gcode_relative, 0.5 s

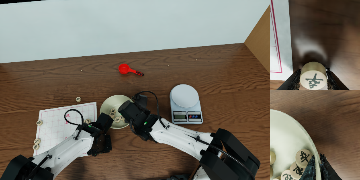R 322 -28 101, 66 9 -74, -14 -96 -24, 8. L 180 139 18, -2 1 -100, 10 -99 -2, 25. Camera 23 -15 813, 50 -3 -87, -10 -99 -2

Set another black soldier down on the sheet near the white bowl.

T1 G91 G1 X0.0 Y0.0 Z0.0 A0.0 B0.0 C0.0 S0.0
T2 G91 G1 X-0.4 Y0.4 Z0.0 A0.3 B-0.4 C-0.1 S39.8
